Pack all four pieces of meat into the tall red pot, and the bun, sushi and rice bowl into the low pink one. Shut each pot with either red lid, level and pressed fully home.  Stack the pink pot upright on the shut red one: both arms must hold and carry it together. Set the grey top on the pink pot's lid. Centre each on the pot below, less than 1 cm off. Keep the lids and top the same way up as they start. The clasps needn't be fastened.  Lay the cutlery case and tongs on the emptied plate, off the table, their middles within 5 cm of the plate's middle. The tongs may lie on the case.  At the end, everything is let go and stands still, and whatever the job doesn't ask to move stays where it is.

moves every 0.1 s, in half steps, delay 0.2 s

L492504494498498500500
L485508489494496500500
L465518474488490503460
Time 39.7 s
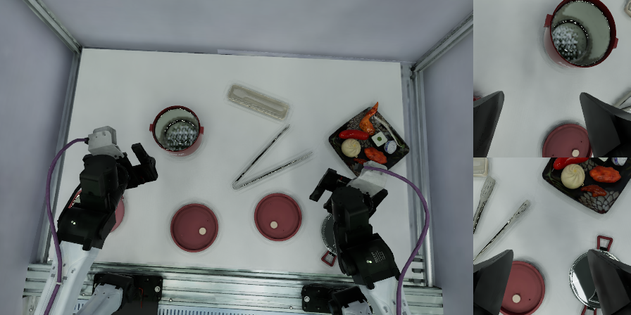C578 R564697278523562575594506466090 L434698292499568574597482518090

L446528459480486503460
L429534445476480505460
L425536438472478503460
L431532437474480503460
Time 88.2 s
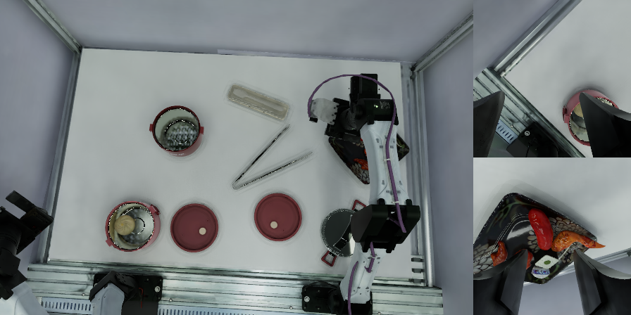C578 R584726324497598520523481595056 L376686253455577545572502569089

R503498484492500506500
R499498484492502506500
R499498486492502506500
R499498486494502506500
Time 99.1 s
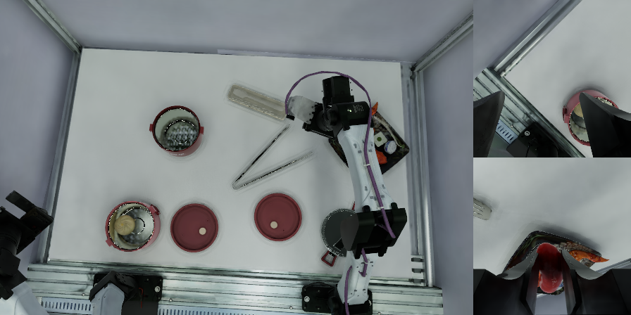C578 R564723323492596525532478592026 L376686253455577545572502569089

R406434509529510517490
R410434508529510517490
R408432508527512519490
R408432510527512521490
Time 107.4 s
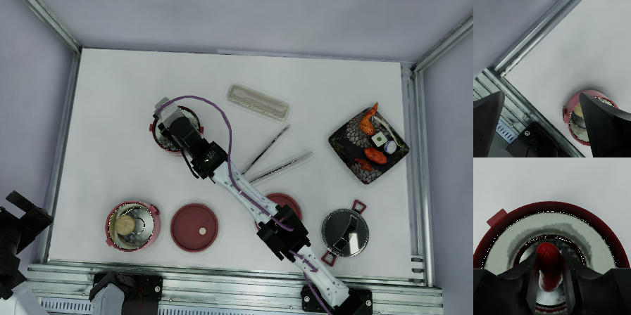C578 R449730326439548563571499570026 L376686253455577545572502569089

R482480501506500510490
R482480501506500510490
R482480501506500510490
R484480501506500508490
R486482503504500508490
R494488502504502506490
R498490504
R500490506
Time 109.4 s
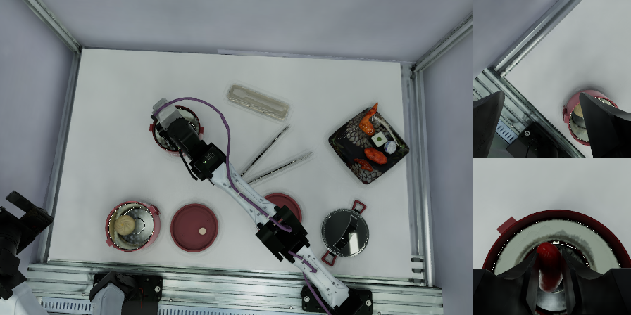C578 R447729326437545564571500570026 L376686253455577545572502569089

R500490502500500500512
R500490502
R500490502
R500490502
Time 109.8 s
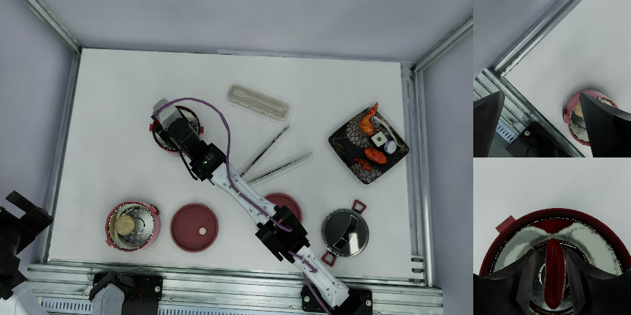C578 R447729326437545564571500570038 L376686253455577545572502569089

R500490502
R500484502502500502500
R500480502
R502468500504500504500
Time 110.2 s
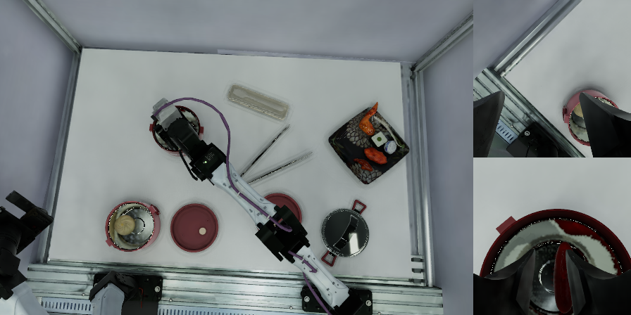C578 R446729326437544564571500570038 L376686253455577545572502569089

R502450500506500506500
R510426500508500508500
R518402499510500508500
R542384498508500502500
R560366501506498498500
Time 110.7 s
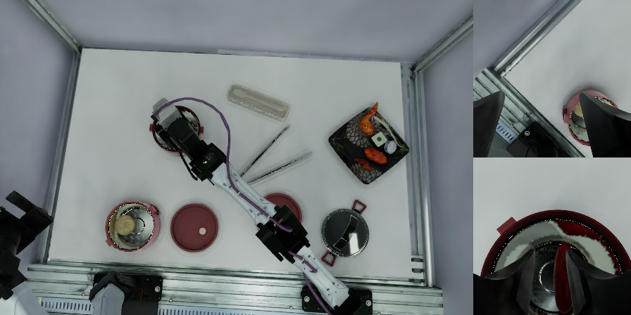C578 R447729326437545564571500570038 L376686253455577545572502569089

R582382498502496490500
R606414499495498482500
R612452497491496476500
R612482489487494475529
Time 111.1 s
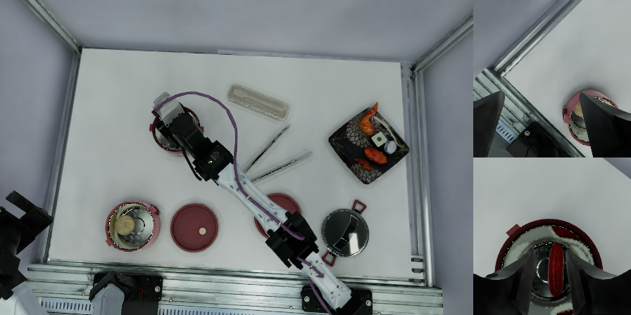C578 R452713325437542565572498570038 L376686253455577545572502569089

R607496481487492475529
R605500475487490475521
R605490477489490479500
R605480481491490482500
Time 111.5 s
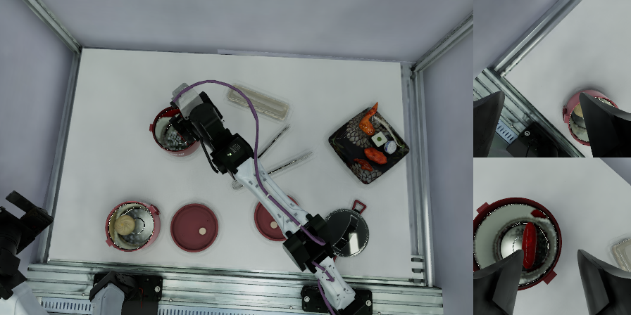C578 R468711327443552564572495569066 L376686253455577545572502569089

R605480481493490484500
R605486479493490484500
R605490477491490486500
R601494475491490486500
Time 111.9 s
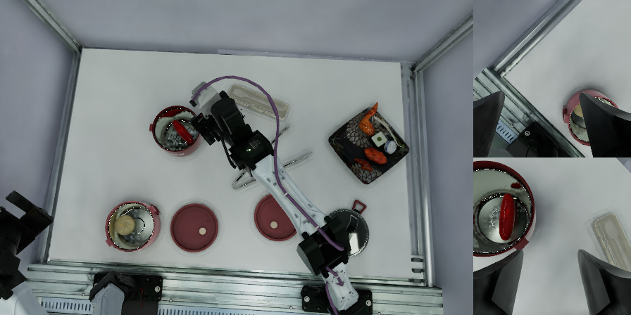C578 R482711326448560561572492569066 L376686253455577545572502569089

R601496475491492488500
R601496475491492488500
R599496475489492489500
R599496475490492491500
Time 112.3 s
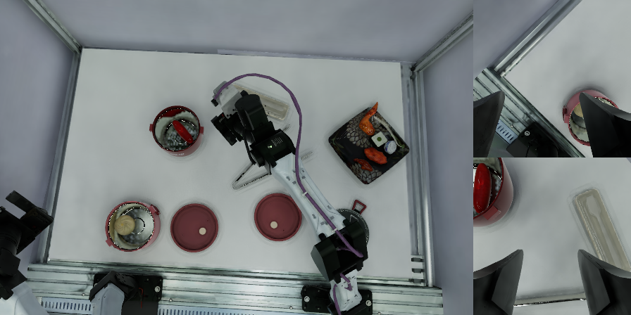C578 R497713325452565558571491569066 L376686253455577545572502569089

R601498473490492491500
R601502469488492491500
R599500469488492493500
R597500469488494495500
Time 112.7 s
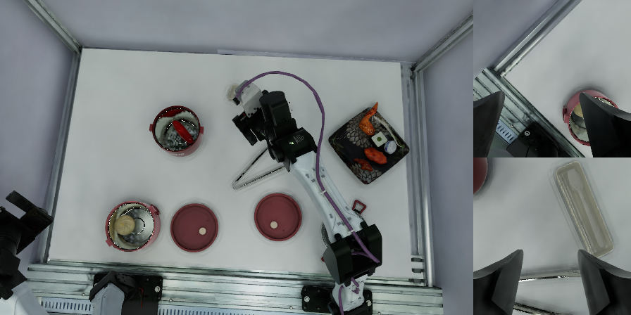C578 R512714325456570556572490569066 L376686253455577545572502569089

R595502467488494495500
R597502467486494497500
R595502467486494497500
R592504465486494497500
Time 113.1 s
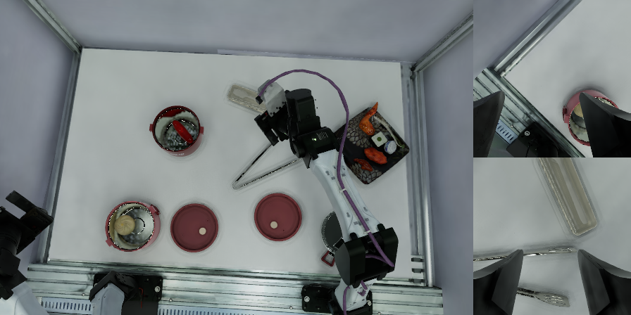C578 R527715325459574554573491568066 L376686253455577545572502569089

R592506463486494499500
R590506462486494501500
R588504462486494501500
R588502462486496503500
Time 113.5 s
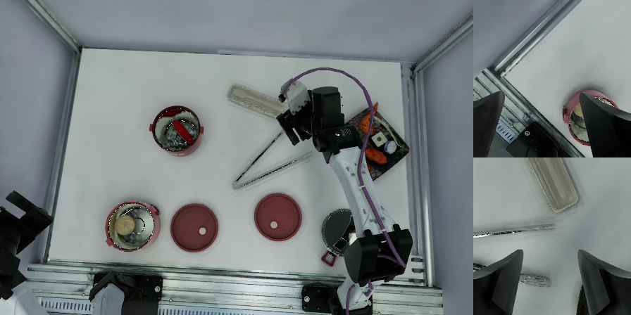C578 R542717325463577552575492566066 L376686253455577545572502569089

R588502462486496503500
R584502462486496505500
R584502464486496505500
R582502466486496507500
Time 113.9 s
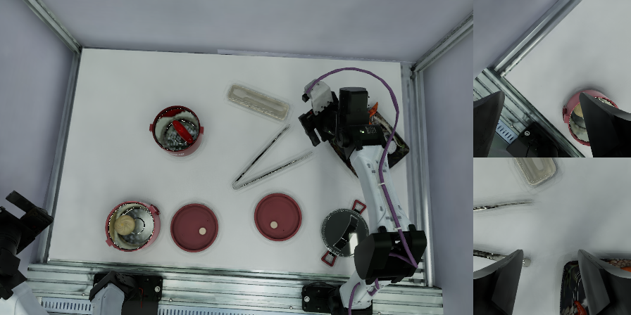C578 R557718324465580549577495563066 L376686253455577545572502569089

R579502470486496509500
R579504474489496511500
R579514476487498511500
R577526472483498511500
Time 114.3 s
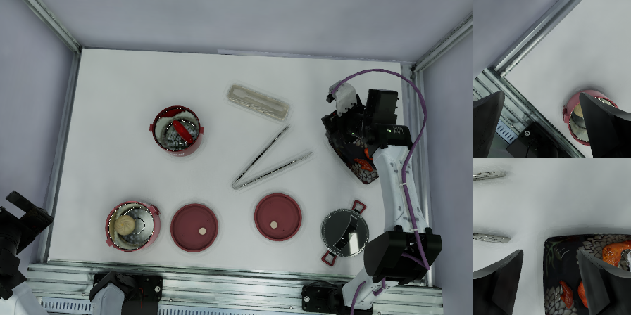C578 R572718322467581548580497560066 L376686253455577545572502569089

R577528472483498513500
R577524472485498515500
R575520472485498515500
R573518472487498517500
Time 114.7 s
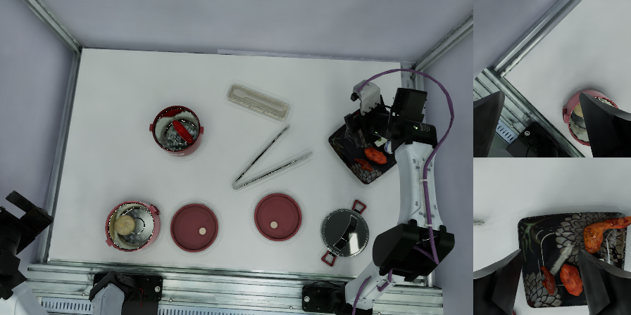C578 R587719322468583547582500557066 L376686253455577545572502569089

R567520473487496517500
R555522469487496519500
R537518470489494517500
R525516471489494517500
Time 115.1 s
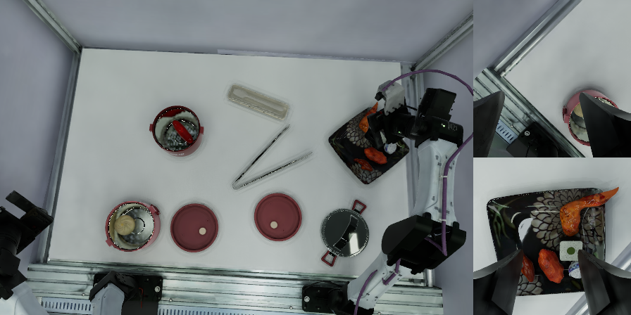C578 R602721322468583546585503553066 L376686253455577545572502569089

R515510473491494516500
R513508477493494516500
R509512478493494516500
R509512476493494516500
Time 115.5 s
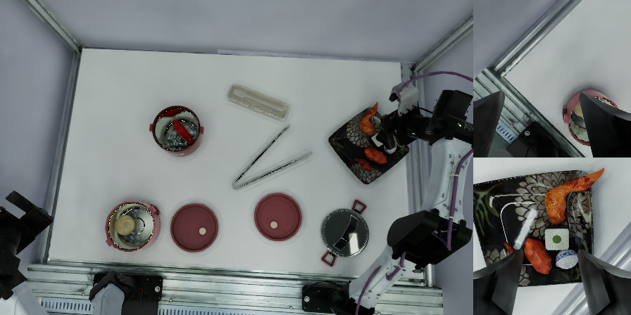C578 R609722321467583545585506552066 L376686253455577545572502569089

R505512478493496516500
R501510478493494516500
R499510480493494516500
R501508480493494516500
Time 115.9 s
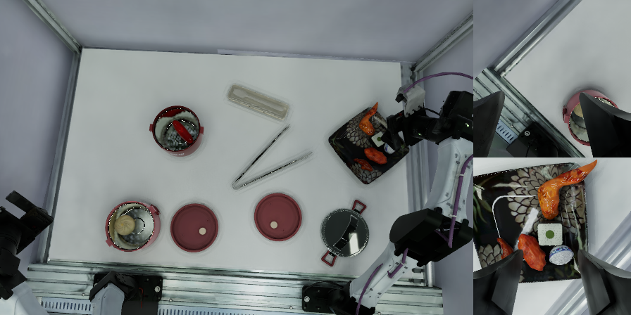C578 R613723320466583544586507551066 L376686253455577545572502569089

R497510478493496516500
R491510476493496514500
R485508477495496514500
R483508479495494514500
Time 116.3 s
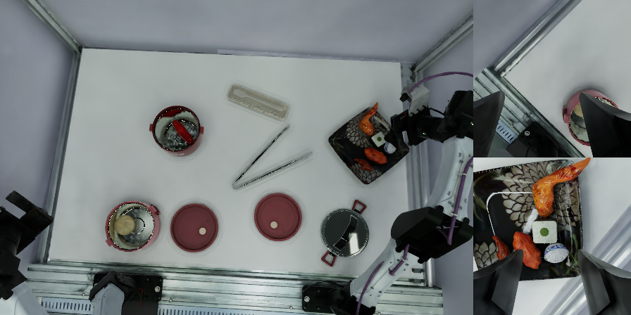C578 R616723320466583544586508551066 L376686253455577545572502569089

R483508481495494514500
R481508481495494514500
R483508481495494514500
R483508481495494514500
R483508481495494514500
R483508481495494514500
R483508481495496514500
R485506483495496512500
R489506487496498508500
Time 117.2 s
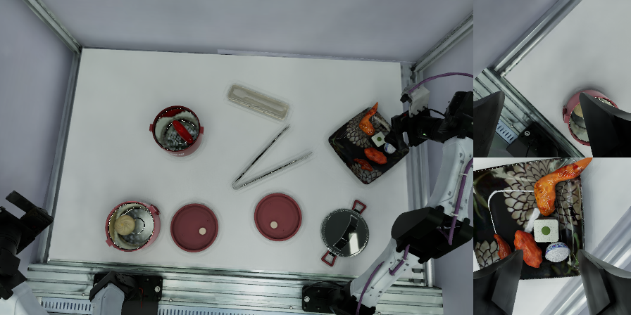C578 R615723320464583543585510552066 L376686253455577545572502569089

R492506490496498506500
R494506492496498506500
R494508492496498506500
R494506492
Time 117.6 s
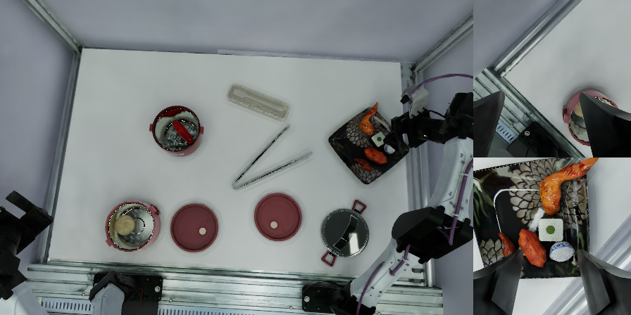C578 R614723319462582542584512552066 L376686253455577545572502569089

R496504494
R496500494
R496500494
R496500496
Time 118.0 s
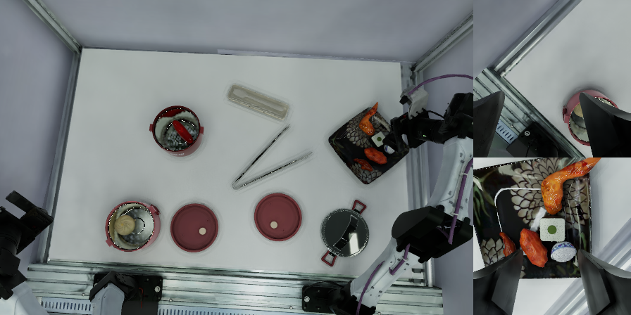C578 R614724318461582541584514552066 L376686253455577545572502569089

R496500496
R496500496
R498502496
R498502496
R496502496
R496500496
R496500496
R492506498
R488514501498496506500
R480532507496494506500
R475550511494492508500
R477564513492492506500
R477562515496492506500
R479548517500492504500
R485534517504494502500
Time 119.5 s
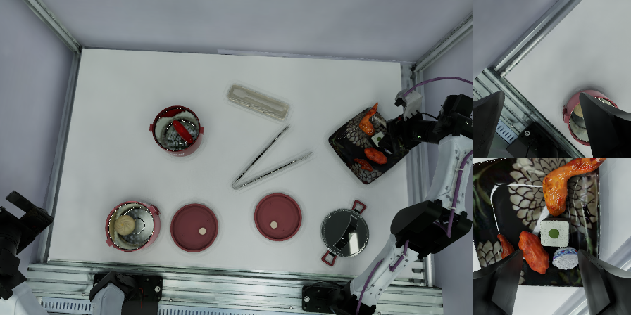C578 R613731318458583536583519553066 L376686253455577545572502569089

R487532511
R486536505
R486538503
R486530505
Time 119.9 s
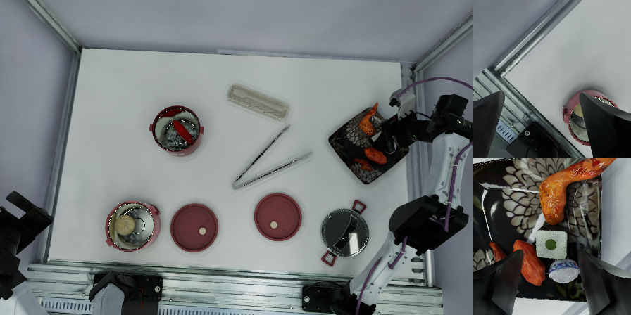C578 R612736320458583536582518554066 L376686253455577545572502569089

R490528502
R492530498498498502500
R494532496
R494526496
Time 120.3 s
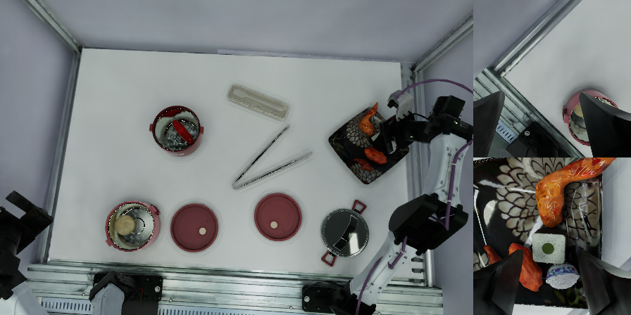C578 R612738320458583537582518554066 L376686253455577545572502569089

R494524496
R492520494
R492518494
R492518494
